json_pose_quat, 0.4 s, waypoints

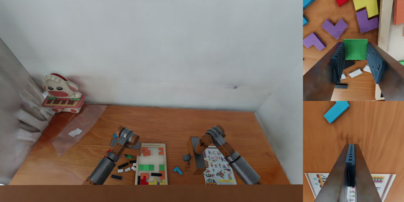R 325 -212 57, 1 3 -100, 100 0 1, 0. L 374 131 39, 1 -1 -100, -14 -99 0, 28. Base. Camera 58 -1 885, 66 0 -75, 0 -100 0
{"right": {"position": [0.325, -0.212, 0.057], "rotation": [0.009, -0.707, -0.707, -0.016], "gripper": 0.000}, "left": {"position": [0.374, 0.131, 0.039], "rotation": [0.002, 0.997, -0.071, 0.006], "gripper": 0.028}, "base": [0.000, 0.000, 0.000]}

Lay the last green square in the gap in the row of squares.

{"left": {"position": [0.345, 0.060, 0.041], "rotation": [0.039, 0.925, -0.377, 0.036], "gripper": 0.016}, "base": [0.000, 0.000, -0.001]}
